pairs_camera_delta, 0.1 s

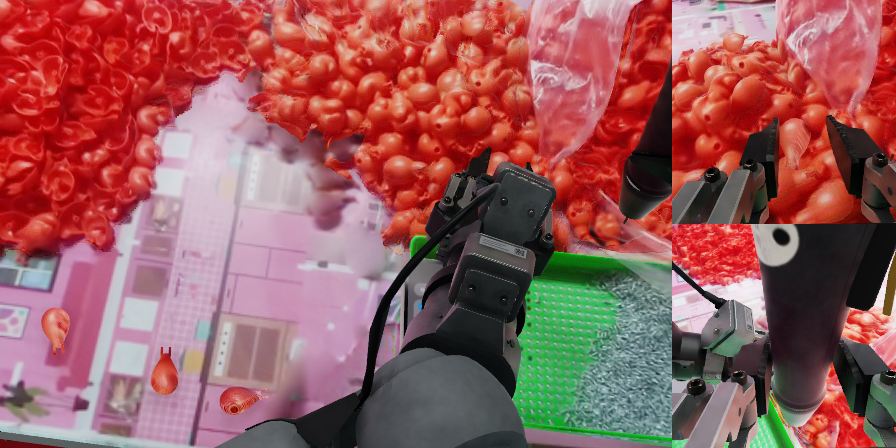R 209 -54 608, -77 -26 57, 54 -75 38, 38. L 139 -48 772, 26 -57 78, 94 34 -6, 30. Camera 704, 10 -42 -90

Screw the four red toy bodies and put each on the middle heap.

R: position x=+0 y=+0 z=+0 grip=-38 | L: position x=+1 y=-1 z=-3 rotation rx=+0.3 ry=+0.4 rz=+0.0 grip=+1
